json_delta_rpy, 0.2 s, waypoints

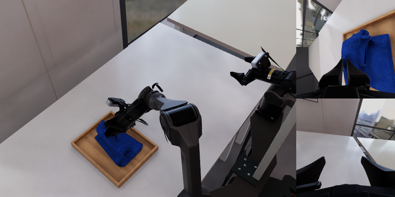R 176 -314 162, 95 -10 -29, -7 -99 12, 99. L 400 255 100, 38 63 -67, -6 -71 -70, 10. Camera -105 644 1018, 42 -51 -75, -78 -63 0

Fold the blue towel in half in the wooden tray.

{"left": {"position": {"x": 7.0, "y": 2.8, "z": 13.4}, "rotation": {"roll": 4.2, "pitch": -3.2, "yaw": 0.3}, "grip": 0.08}}
